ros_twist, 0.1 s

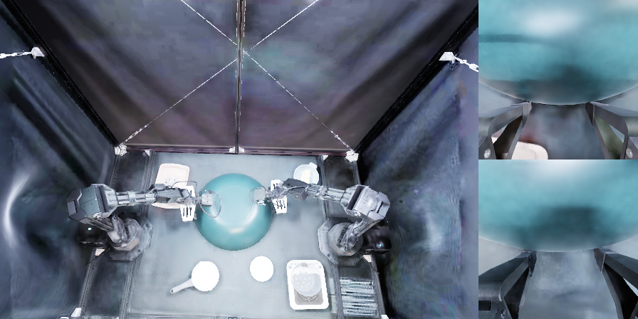R 157 -170 22, -4 17 -98, 99 11 -3, 63. L 121 188 28, 2 -20 -98, -100 -8 0, 63. Camera -213 4 1236, 44 -1 -90, 2 -100 2

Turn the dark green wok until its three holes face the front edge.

right_twist: {linear: {x: -0.028, y: -0.007, z: 0.005}, angular: {x: -0.02, y: 0.02, z: -0.26}}
right_gripper: {position: 0.063}
left_twist: {linear: {x: 0.046, y: -0.008, z: 0.003}, angular: {x: 0.02, y: -0.02, z: -0.22}}
left_gripper: {position: 0.063}
